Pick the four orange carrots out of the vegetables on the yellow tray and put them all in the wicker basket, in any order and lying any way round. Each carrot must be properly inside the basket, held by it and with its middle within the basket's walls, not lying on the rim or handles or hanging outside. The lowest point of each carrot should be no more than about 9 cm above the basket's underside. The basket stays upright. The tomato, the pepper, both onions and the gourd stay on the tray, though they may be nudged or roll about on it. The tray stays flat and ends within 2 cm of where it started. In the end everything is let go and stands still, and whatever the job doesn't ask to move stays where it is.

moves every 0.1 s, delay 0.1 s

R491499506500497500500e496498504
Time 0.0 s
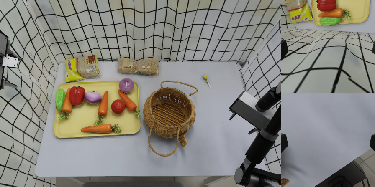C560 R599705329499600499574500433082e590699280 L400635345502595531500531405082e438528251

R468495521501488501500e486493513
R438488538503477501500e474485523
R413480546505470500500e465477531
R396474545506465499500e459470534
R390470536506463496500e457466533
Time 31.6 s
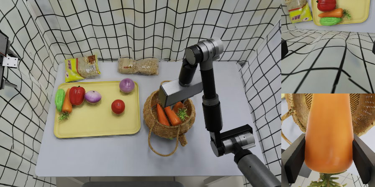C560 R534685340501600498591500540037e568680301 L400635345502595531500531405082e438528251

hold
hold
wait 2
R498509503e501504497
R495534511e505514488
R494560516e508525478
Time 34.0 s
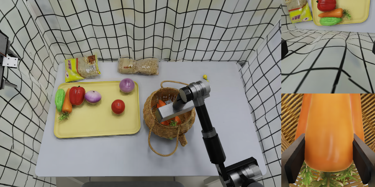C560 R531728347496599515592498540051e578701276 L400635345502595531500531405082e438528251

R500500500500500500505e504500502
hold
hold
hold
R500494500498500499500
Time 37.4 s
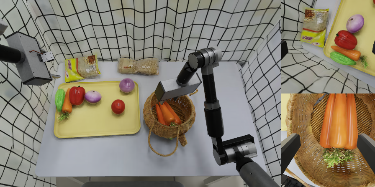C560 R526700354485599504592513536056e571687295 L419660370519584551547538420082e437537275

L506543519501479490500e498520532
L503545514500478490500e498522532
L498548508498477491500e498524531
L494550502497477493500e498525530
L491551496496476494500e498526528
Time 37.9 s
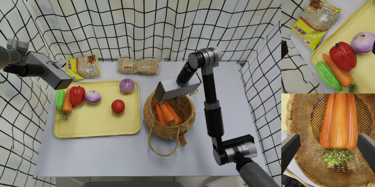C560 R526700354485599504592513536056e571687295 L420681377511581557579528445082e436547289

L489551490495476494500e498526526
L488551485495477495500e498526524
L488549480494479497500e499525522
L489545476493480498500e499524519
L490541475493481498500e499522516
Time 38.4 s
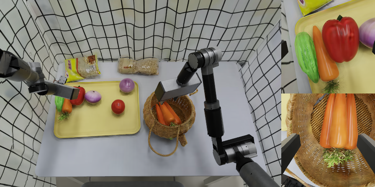C560 R526700354485599504592513536056e571687295 L413707370493586551597517484082e435560302

L492536475494483498500e499520514
L493530476494486499500e499517511
L494524479495489499500e499514509
L497517485497493499500e499510506
L498510491498496500500e499506504
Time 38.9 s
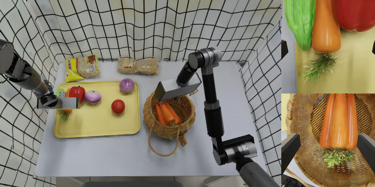C560 R526700354485599504592513536056e571687295 L410724358483591538598514511082e434569309

L500504497e500502501
hold
hold
hold
hold
L497503498500501500475
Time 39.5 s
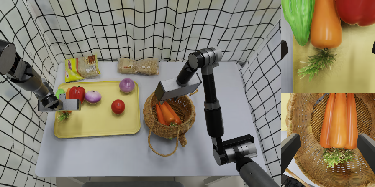C560 R526700354485599504592513536056e571687295 L410725358483591537598514512082e434571310

L494505496500502500475
L494504496499501500493
L497505500
L499506504
L499506504
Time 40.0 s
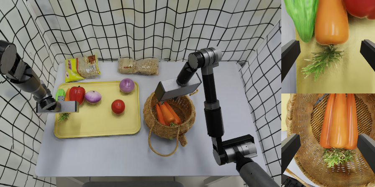C560 R526700354485599504592513536056e571687295 L408728357483592537598514510058e433573311

L499503502
L499503501
L499505502
L499505502
L500505502
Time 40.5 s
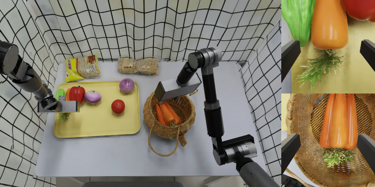C560 R526700354485599504592513536056e571687295 L408730358483592537599514510058e432575312

L500504501
L499503501
L499503501
L499503501
L499503501
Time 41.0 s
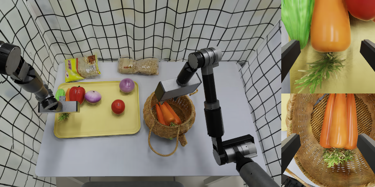C560 R526700354485599504592513536056e571687295 L407732358483592536598514510058e432577313

L500503501
L500502501
L499502501
L499502501
L499502500
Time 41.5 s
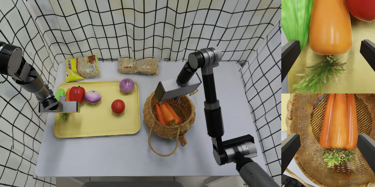C560 R526700354485599504592513536056e571687295 L407733359483592536598514510058e432578314

L500502501
L499502501
L499502501
L500503501
L500503501
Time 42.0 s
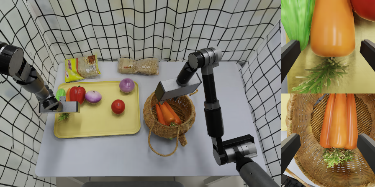C560 R526700354485599504592513536056e571687295 L407734359483592536598514510058e432579314

L499501500500500500464
L500500500500500500464
L500500500500500500486
L500500500500500500486
L500500500500500500486
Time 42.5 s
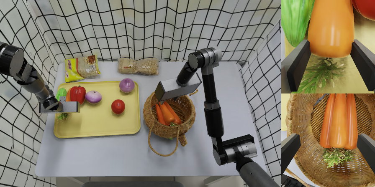C560 R526700354485599504592513536056e571687295 L406735359483592536598514510036e433580314

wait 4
L500500495
L500500491
L500500491
L501500492
L501499493
L501499493
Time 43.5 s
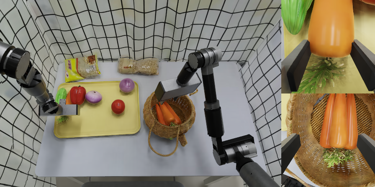C560 R526700354485599504592513536056e571687295 L407735356483592536599514510036e435580313

L500500494
L500500495
L500500495
L500500496
L500500496
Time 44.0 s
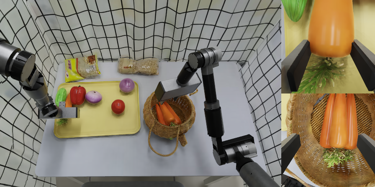C560 R526700354485599504592513536056e571687295 L407735353483592536599514510036e438580312

L500500496
L501500497e495498502
L501500497e493497502
L500500497
L500500497
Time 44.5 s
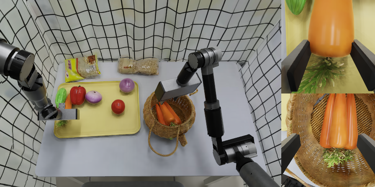C560 R526700354485599504592513536056e571687295 L407735351483592536598514510036e438580312

L500500498
L500500498
L500500497
L500500497e495498502
L501500498e493498502
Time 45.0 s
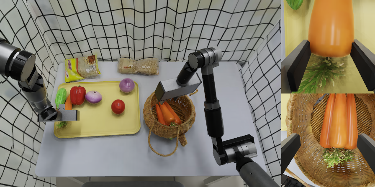C560 R526700354485599504592513536056e571687295 L407735350483592536598514510036e438580312

L500500498
L500500497
L500499497
hold
L500500500500500500522
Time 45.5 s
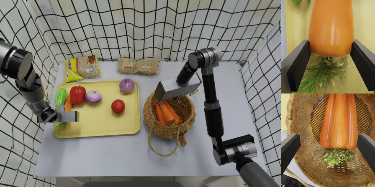C560 R526700354485599504592513536056e571687295 L407735348483592536598514510036e437579312

L501500500500500500522
L500500500500500500505
Le496500502
hold
hold
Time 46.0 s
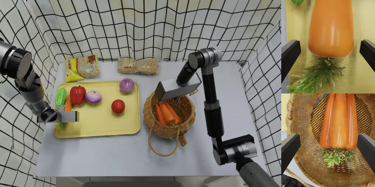C560 R526700354485599504592513536056e571687295 L407735348483592536598515510057e437579312

hold
hold
hold
hold
L499503505499502500500
